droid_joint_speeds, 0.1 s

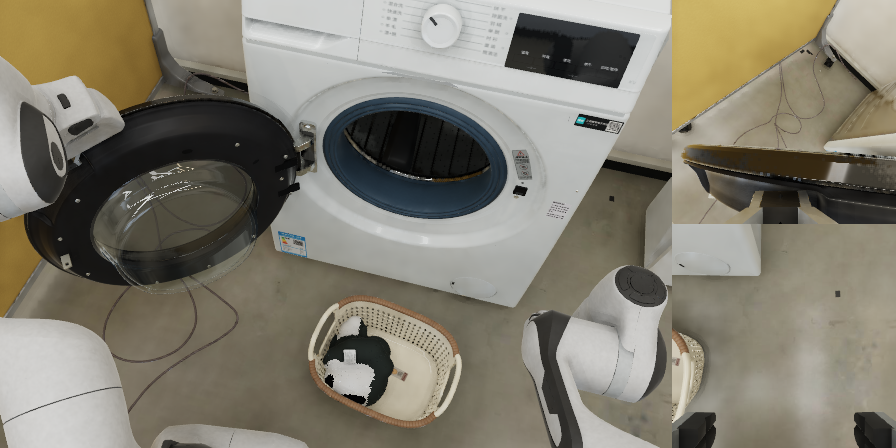R joints -1 -39 -1 -159 -1 120 44, 325 -262 310, 0 0 -100, -1 -100 0, 78. L joints 8 -33 27 -105 9 91 33, 295 554 640, 27 7 -96, 69 -70 15, 0. Camera -132 51 1393, 49 12 -87, 25 -97 0

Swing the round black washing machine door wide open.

[0.00, 0.00, 0.00, 0.00, 0.00, 0.00, 0.00, 0.00, -0.10, 0.45, 0.24, 0.32, -0.30, 0.15, 0.10, 1.00]
